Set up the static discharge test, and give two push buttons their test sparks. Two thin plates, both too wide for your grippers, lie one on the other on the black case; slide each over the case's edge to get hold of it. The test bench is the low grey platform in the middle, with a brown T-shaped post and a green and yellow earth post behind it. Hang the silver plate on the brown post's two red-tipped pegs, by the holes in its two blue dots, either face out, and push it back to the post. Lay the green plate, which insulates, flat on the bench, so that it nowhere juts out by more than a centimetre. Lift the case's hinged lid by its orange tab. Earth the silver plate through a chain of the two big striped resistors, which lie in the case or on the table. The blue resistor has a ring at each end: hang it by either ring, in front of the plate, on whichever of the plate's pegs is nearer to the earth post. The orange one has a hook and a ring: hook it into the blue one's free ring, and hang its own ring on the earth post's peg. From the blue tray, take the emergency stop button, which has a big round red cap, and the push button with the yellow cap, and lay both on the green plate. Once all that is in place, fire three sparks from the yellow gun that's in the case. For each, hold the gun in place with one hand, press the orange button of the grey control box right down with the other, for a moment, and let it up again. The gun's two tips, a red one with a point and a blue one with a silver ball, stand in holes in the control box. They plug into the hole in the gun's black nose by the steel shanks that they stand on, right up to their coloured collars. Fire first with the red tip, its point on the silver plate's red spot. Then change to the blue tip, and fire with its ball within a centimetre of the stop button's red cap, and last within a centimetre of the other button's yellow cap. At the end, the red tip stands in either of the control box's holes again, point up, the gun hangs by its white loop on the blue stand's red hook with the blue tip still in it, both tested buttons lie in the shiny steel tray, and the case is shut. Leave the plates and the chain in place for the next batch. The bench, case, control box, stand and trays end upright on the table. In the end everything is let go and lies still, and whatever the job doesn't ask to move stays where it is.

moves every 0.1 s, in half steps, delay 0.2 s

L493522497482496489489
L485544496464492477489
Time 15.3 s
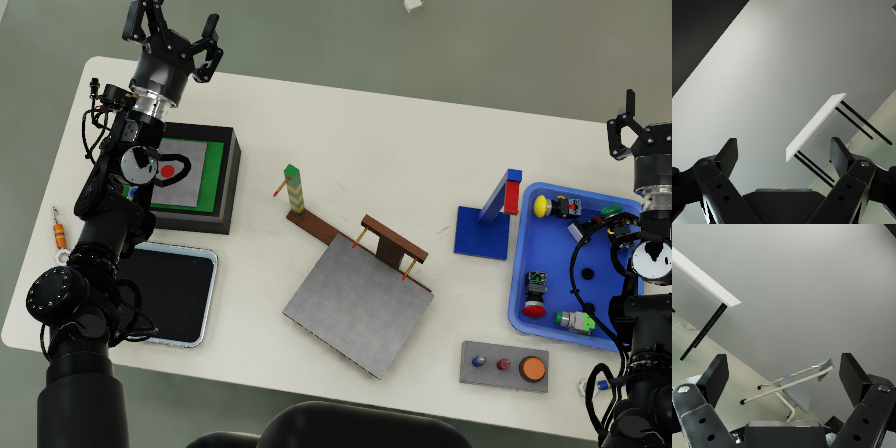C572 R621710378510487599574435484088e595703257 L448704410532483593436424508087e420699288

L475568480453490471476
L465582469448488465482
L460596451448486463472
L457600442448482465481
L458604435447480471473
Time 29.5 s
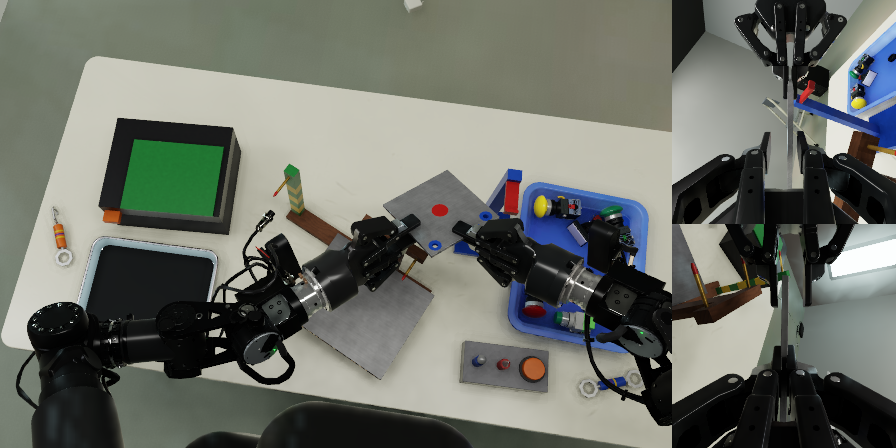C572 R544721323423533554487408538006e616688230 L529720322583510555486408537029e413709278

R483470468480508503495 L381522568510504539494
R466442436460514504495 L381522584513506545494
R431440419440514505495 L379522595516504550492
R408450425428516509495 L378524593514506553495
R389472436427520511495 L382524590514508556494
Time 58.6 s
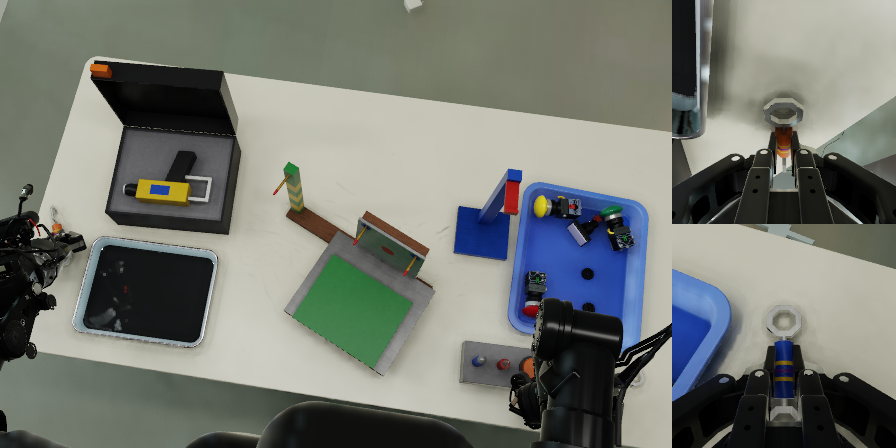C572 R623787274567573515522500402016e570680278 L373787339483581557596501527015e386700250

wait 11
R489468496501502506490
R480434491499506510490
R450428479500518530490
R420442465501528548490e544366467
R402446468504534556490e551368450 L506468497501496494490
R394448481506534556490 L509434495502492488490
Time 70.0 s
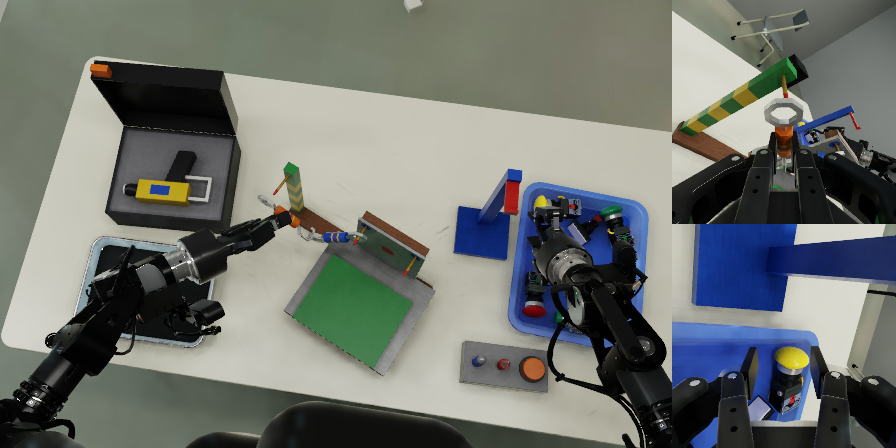C572 R591775343498577564498436577045e606702243 L481746335582527551453583531015e397716249

R535506517494514503500e487484532
R516496510
R496500503
R498502498
hold
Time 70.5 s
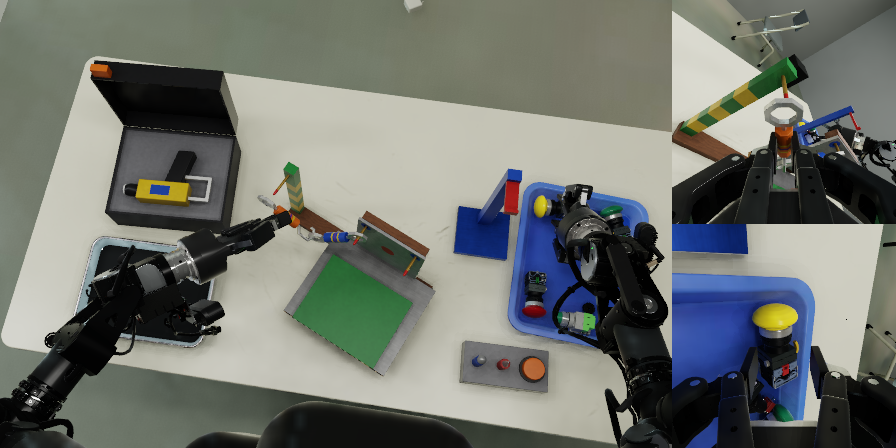C572 R602776349507581558512442580045e600700254 L481746335582527551453583531015e396715250

hold
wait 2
L507502509502500500490
L513504518504500499490
L515504522
L515502520
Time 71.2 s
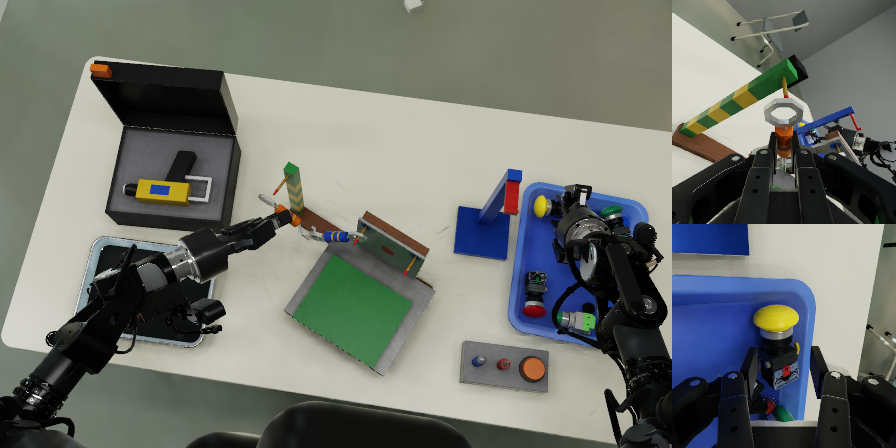C572 R602777349507581558512442580045e600700254 L482746336582527551453583532015e397715251

L515502518502500502490
L515504516
L515506516503500506490e505496521
L515510516503500508490e506494523
L507504509503500506519
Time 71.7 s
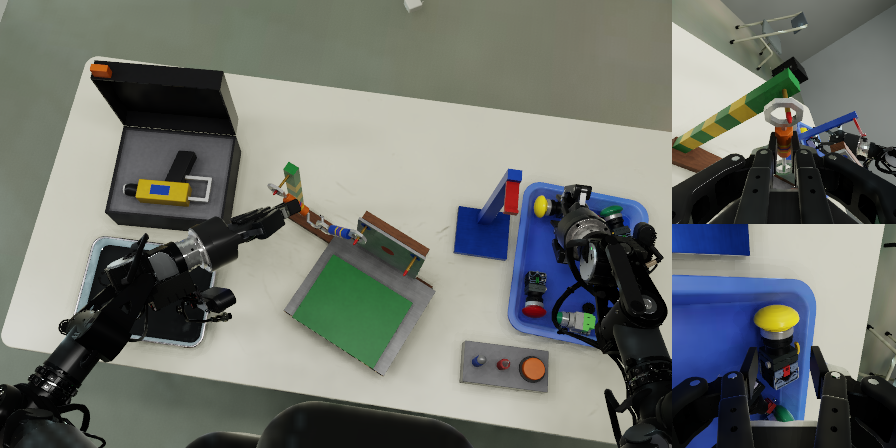C572 R602777349507581558512442581045e600701254 L485747341581526552453582533015e400717255

L501502504502500502519
L502502500500500500516
hold
hold
hold
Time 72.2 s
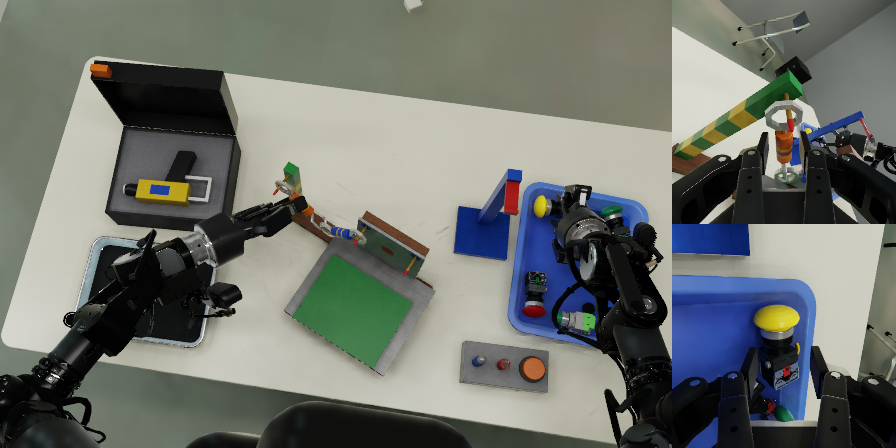C572 R602777349507581558512442581045e600701254 L487748342581528552450580534033e400716257

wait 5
L480492487
L460486474
L428498476500500512500
L408512481500500524500
R499510506 L395528514502500542505
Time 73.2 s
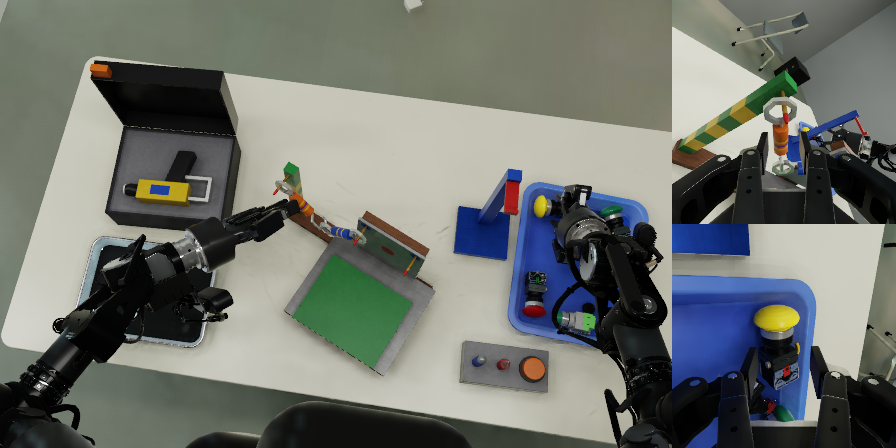C572 R602777349507581558512442581045e600700254 L482746339581528552450579534033e397714255

R499518510e487494520 L390544537504500556505
R496520515e481494525 L387536557507500564514
R501514518 L388526559507500564512e482434545
R499516518 L392514565507502560508e492434554
R496518517 L391510569505502562500
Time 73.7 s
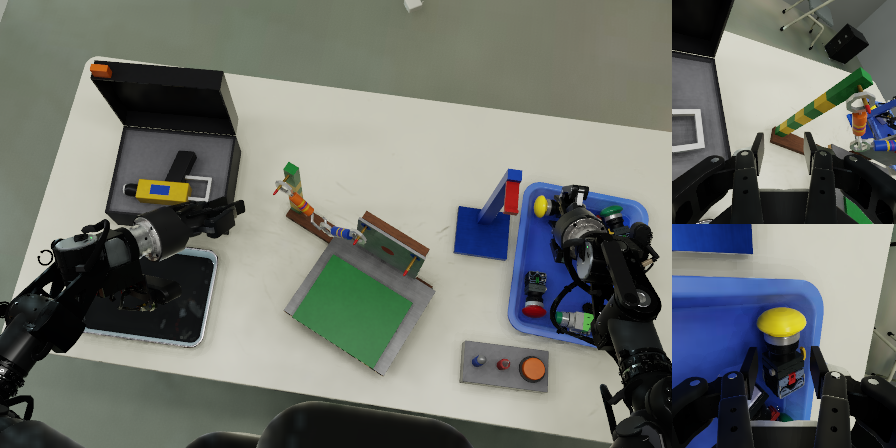C572 R602780350507582557512442581045e597700257 L457755345562558552422551536045e389702257

R496520517 L405504571499500559500
R496520517 L425504566492500554500
R498510510500498500460 L454502555490498540500e538440577
R497504505500498500460 L469494549492496529500
R500500500500500500467 L500500500500500500500
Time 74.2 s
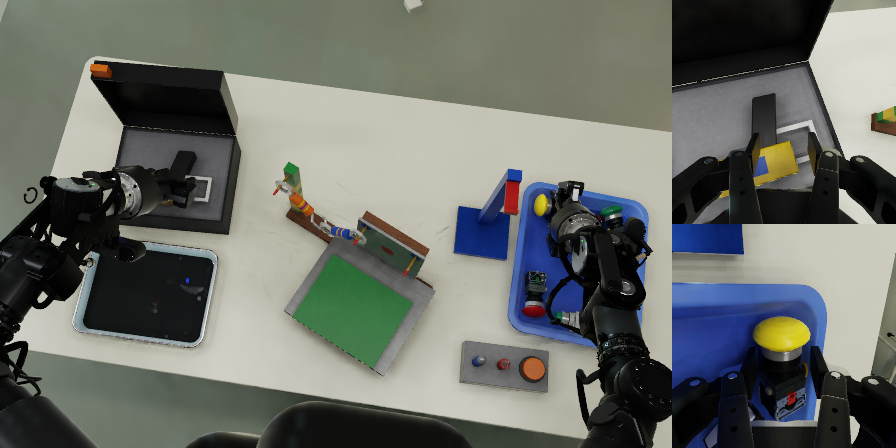C572 R602784354507581558512442580039e591702262 L433761358526584548407508536049e392691271

R500500500500500500470 L500500500500500500500
R500500498500498500470 L483510494495498507500
R502500500500500500470 L494498511
hold
hold
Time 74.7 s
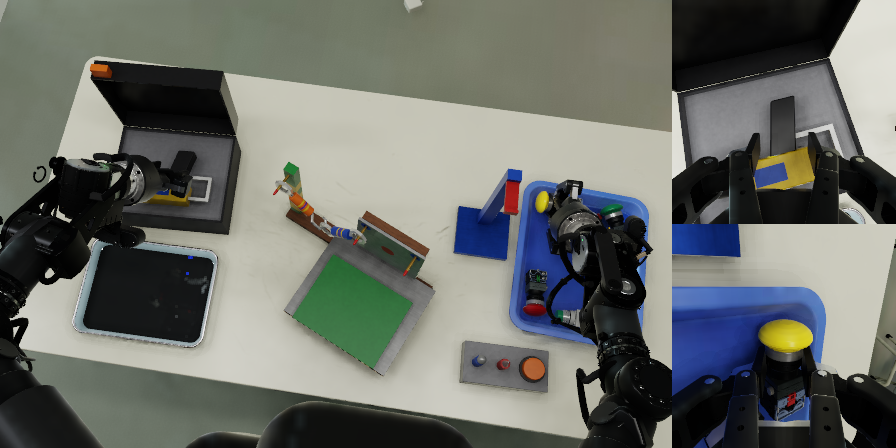C572 R602784354506581558512442580031e591702262 L430762361519587546406502535049e395684278

hold
hold
R500478498
R499454496
R478438477499484506490
R455438458498470512490
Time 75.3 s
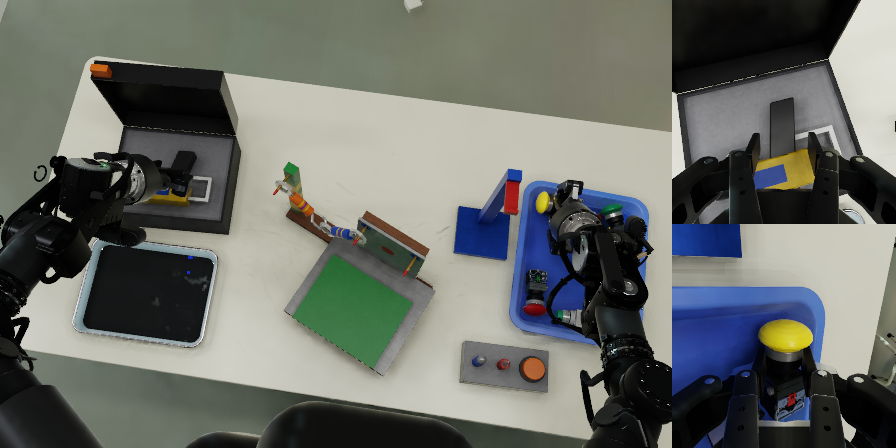C572 R602782354506582557512442581031e593701260 L430762362519587546406502535049e395684278

R431446431496458517490
R414454414495448521490
R407460405493450521490e548446454
R411462406494456517490e535444466
R406464411496460515490
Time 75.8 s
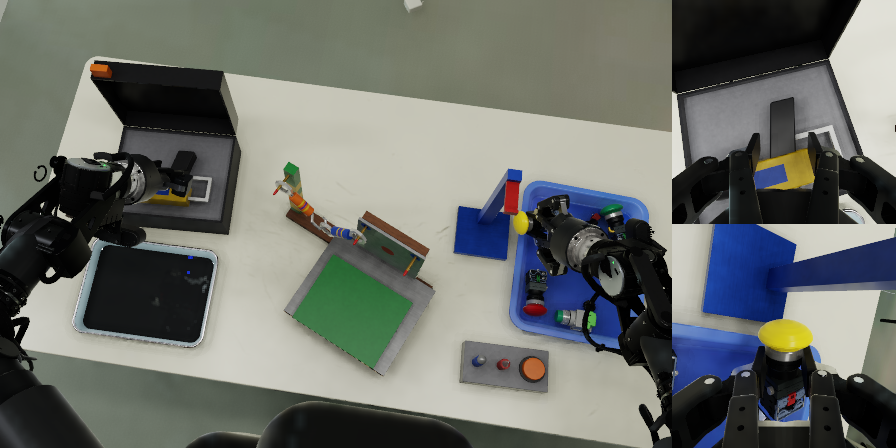C572 R584769338476583551492446584031e607692248 L430762362519587546406502535049e396684278

R400466414496466515490
R394476411496472513490
R390480411498476510490e510472484
R385486418499482506490e506476497
R382486425502484502490
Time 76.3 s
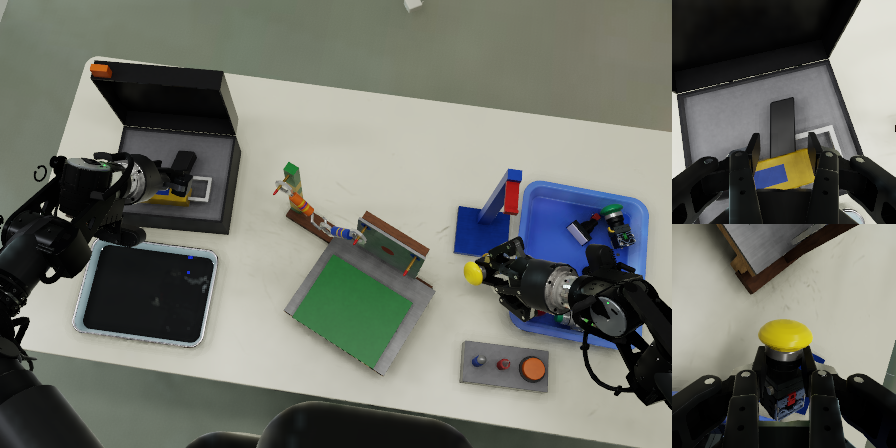C572 R559762315452580536473447581031e613684241 L430762362519587546406502535049e396684278

R371488436506486499490
R364492443506488497490
R356494469509486491490
R349496492512484484490e413520622
R355492532515474478490e380490641
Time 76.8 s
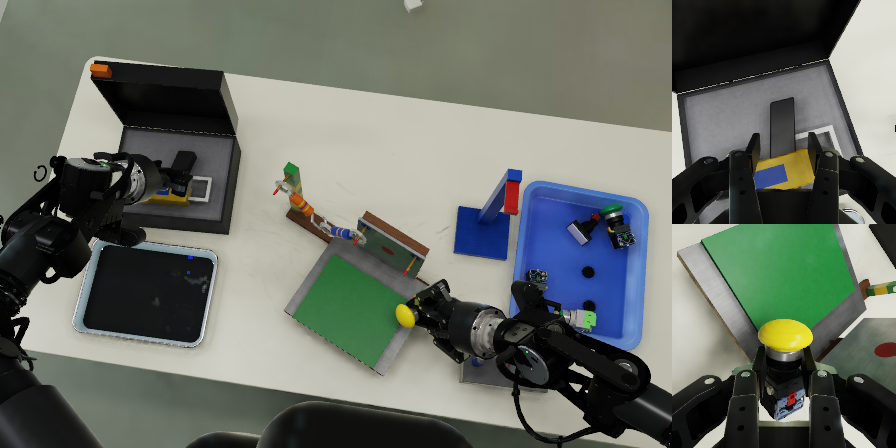C572 R530761300451581533464447576031e609685247 L430762362519587546406502535049e396684278

R370486566520464471490
R410502572517474477490
R437524550510482486490
R473524522503492493490e453486525
R487506508e478482513
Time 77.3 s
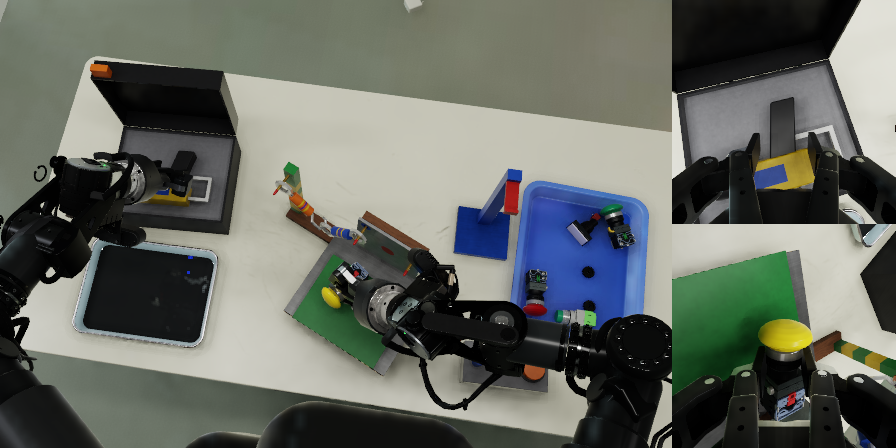C572 R502763310461585534440448561031e585685272 L430762362519587546406502535049e396684278

R497494505
R496496503
R496498501
R496498501
R498498500
hold
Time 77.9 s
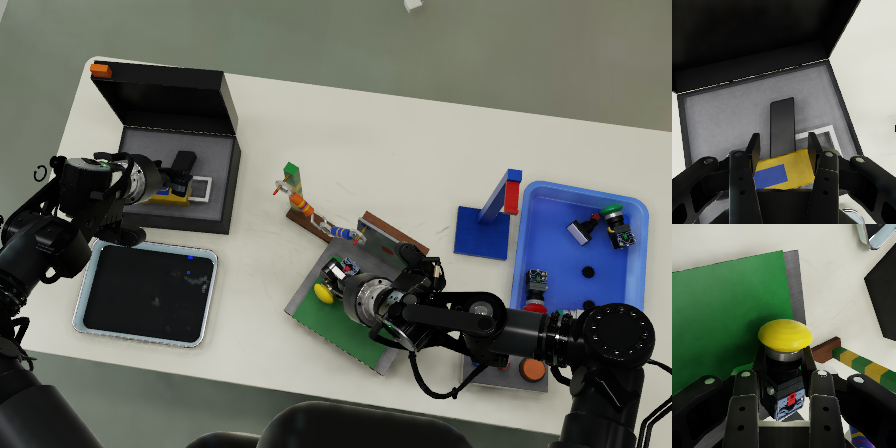C572 R500765311462586534438449559031e580683275 L430762362519587546406502535049e396684278

hold
R500504500
R500510500
R500516498
R500518498e485486508
R500512498500500500520e487482508
R501500504502498498520
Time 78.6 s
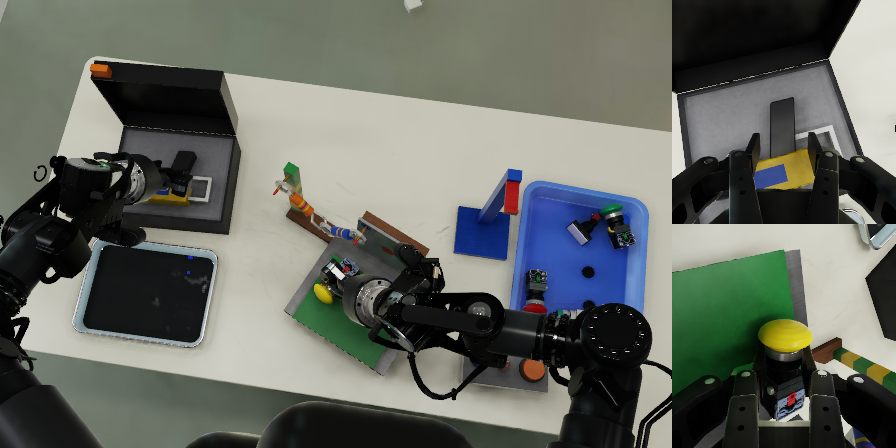C572 R499767311461586534438449560031e579684275 L430762362519587546406502535049e396684278

R500500502500500498517
hold
hold
hold
hold
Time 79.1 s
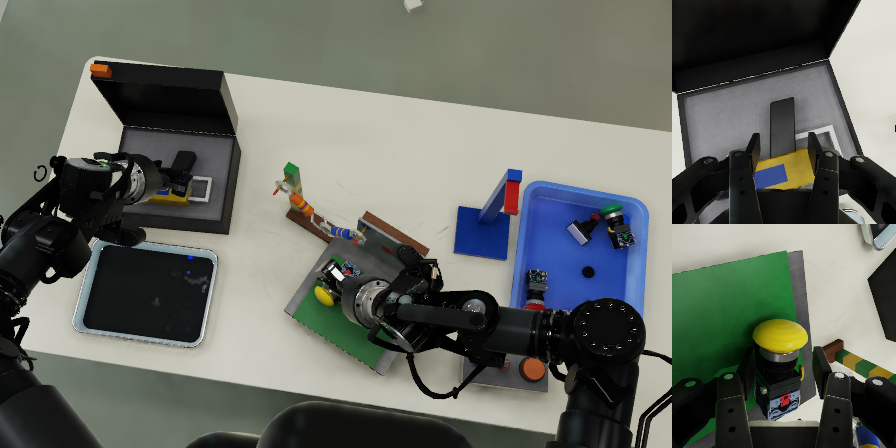C572 R499767311462586534438449559049e578680276 L430762362519587546406502535049e396684278

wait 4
R507468493500500500509
R516436485500500500509
R555458476504482487506
R595498462506468475500e532422483
R628526463502472473500e545430473
R636526474503476479500
R644522491500488488500
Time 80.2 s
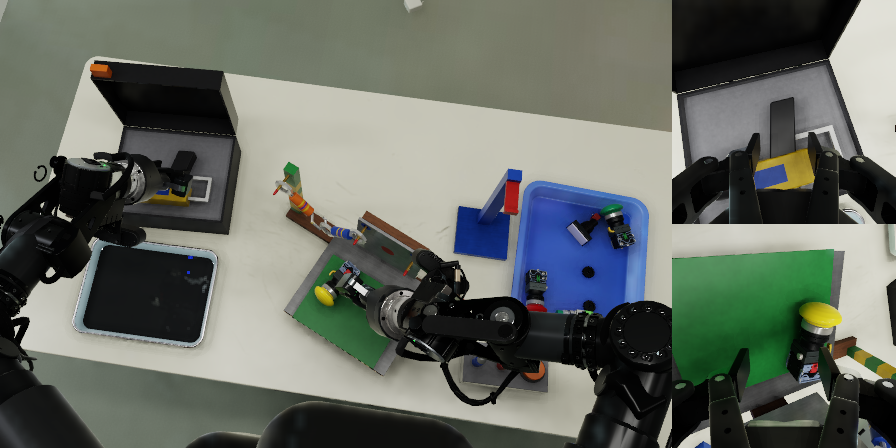C572 R513763304467590530425456549058e585670273 L430762362519587546406502535049e396684278

R646518501495496495500
R649512520495500497500
R650510530493498495500
R648512541490492489500
R647516549490486485500
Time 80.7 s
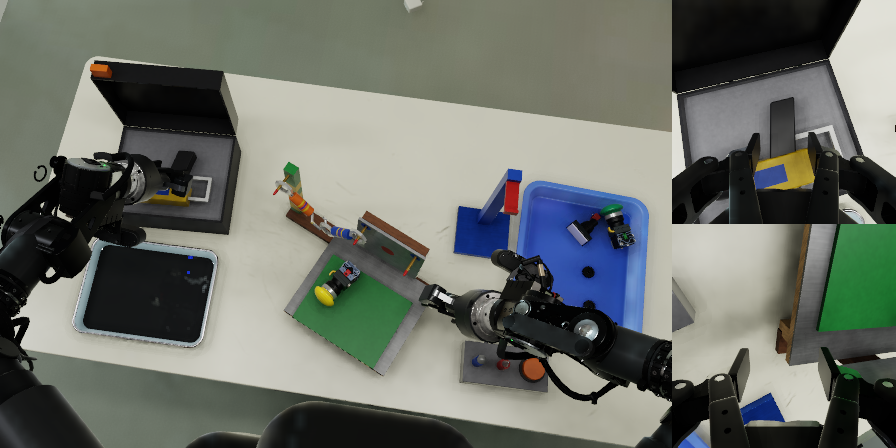C572 R548768303472593523416464541058e599663262 L430762362519587546406502535049e396684278

R639522554491474479500
R637526552488466473500
R608526545489468477500
R584524536491472479500
R541516516494484489500
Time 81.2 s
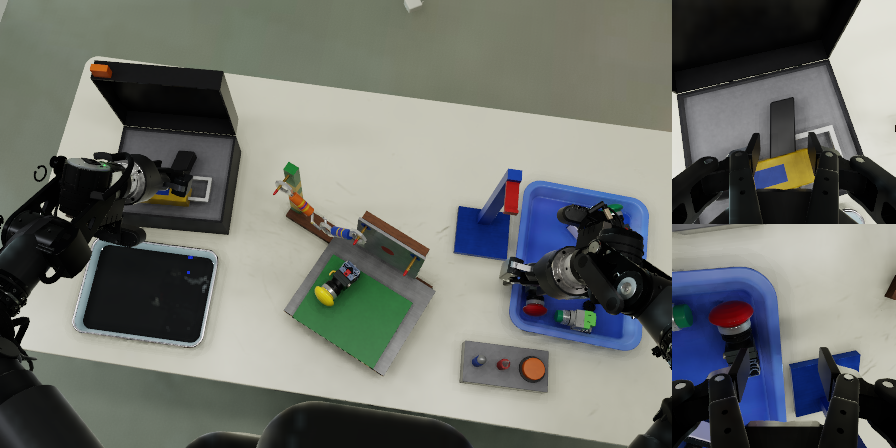C572 R583772314485598509404483523058e598666263 L430762362519587546406502535049e396684278

R509506505
hold
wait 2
R500514500
R498526502500498500500
R498532502
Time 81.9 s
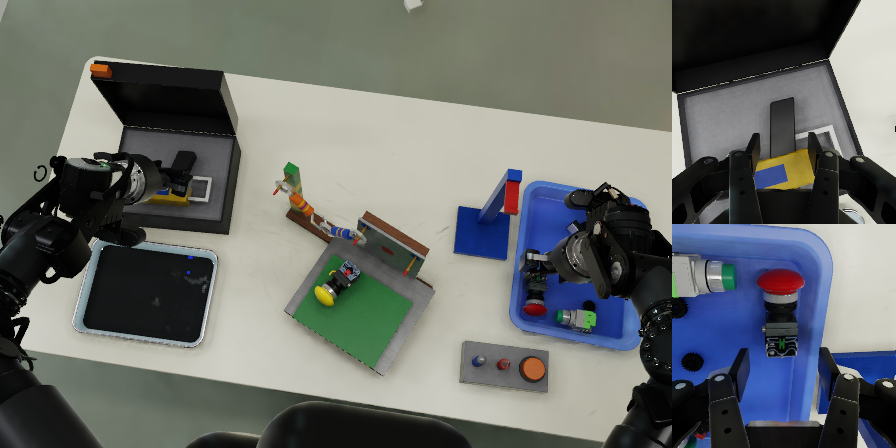C572 R591775318491599505402490514058e594672268 L430762362519587546406502535049e396684278

R498530502500496502500
R499530504
R498532502500496500500e476526514
R500522500498498500460e479514511
R500508500498498498460
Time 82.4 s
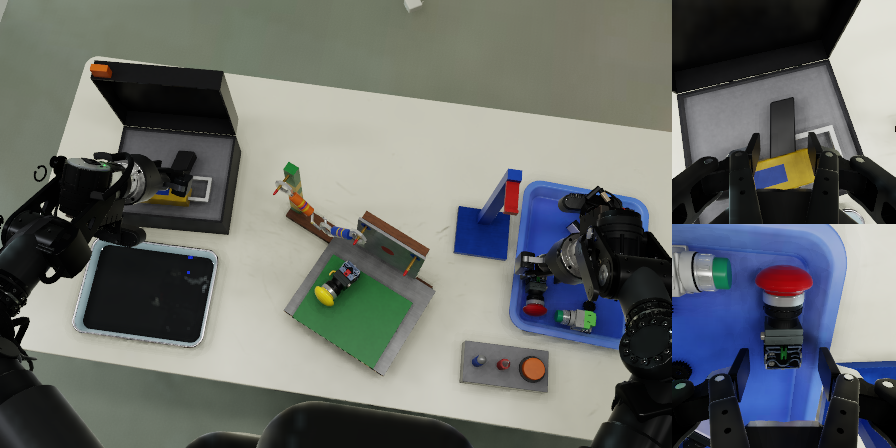C572 R591782319490599505401489512058e591678269 L430762362519587546406502535049e396684278

R502502500500500498460
R500502498500500500468
R500502498500500500468
R500502498500500500468
hold
